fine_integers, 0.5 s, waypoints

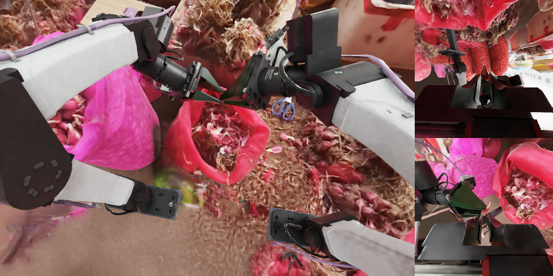R 274 27 467, 26 76 -60, -5 -61 -79, 13. L 278 52 455, -3 -73 -68, 97 -20 17, 22. Camera 59 4 871, 26 13 -96, 17 -98 -8
27411,2723,46684,-22152,1991,-2643,1293,27754,5183,45548,19312,14619,-6704,2177

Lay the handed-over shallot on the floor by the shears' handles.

27282,1935,47580,-22122,1563,-2837,3294,27351,4570,46339,19014,14393,-7169,1542
